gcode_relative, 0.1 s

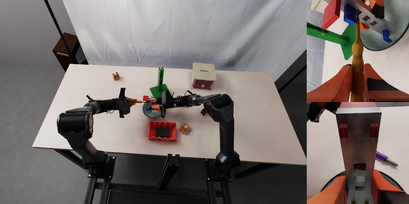R 330 52 97, 4 94 -35, 100 -4 0, 28. L 328 161 136, 49 -68 -54, -71 5 -70, 15. Camera -193 48 943, 54 0 -84, 2 -100 2

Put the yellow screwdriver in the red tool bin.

T1 G91 G1 X0.0 Y0.0 Z0.0 A0.0 B0.0 C0.0 S0.0
T2 G91 G1 X0.1 Y1.9 Z0.4 A0.0 B0.0 C0.0 S0.0
